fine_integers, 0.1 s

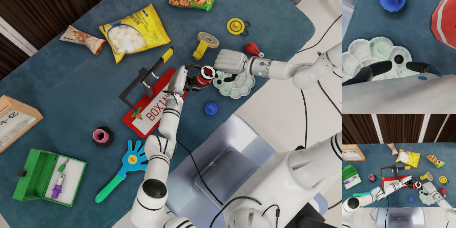R 362 -217 38, -13 28 -95, 92 39 -2, 23, tips 2 101 117, -13 123 146, -18 69 92, -34 75 80, -51 77 69. L 393 -147 118, -52 -83 -20, 86 -50 -13, 50, tips 0 92 125, 16 136 147, 20 69 88, 37 74 78, 53 77 69. Camera 256 158 1052, 13 -14 -98, -69 -73 1
36154,-21679,3786,-15908,-23810,-2303,2349,164,10080,11743,-1268,12279,14619,-1792,6945,9235,-3435,7471,8036,-5054,7690,6908,39306,-14728,11840,17507,11272,-15424,4987,-16,9214,12508,1632,13625,14724,2047,6871,8759,3712,7396,7794,5315,7747,6918

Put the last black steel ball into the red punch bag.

35970,-21200,2253,-15911,-23798,-2331,2077,162,10075,11751,-1268,12291,14622,-1791,6945,9235,-3434,7471,8036,-5054,7690,6907,39308,-14731,11835,17507,11276,-15425,0,-15,9211,12511,1634,13577,14722,2047,6871,8759,3712,7396,7794,5315,7747,6918
